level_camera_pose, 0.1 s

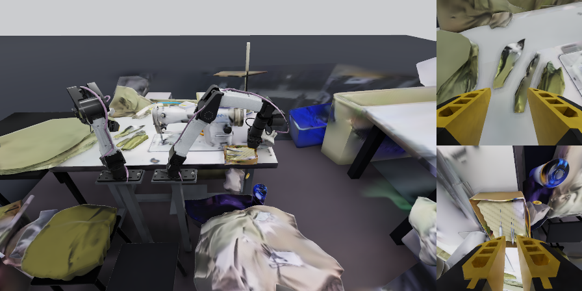R 163 605 790, -16 97 15, -12 14 -98, 16. L -603 609 962, 17 71 68, 97 -1 -23, 55. Camera 712, 0 61 79, 100 0 0
R541651447484597515488514402016 L349652490517571568597499477055

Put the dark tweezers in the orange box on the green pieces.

R540646448488598515488513402016 L349652490517571568597499477056
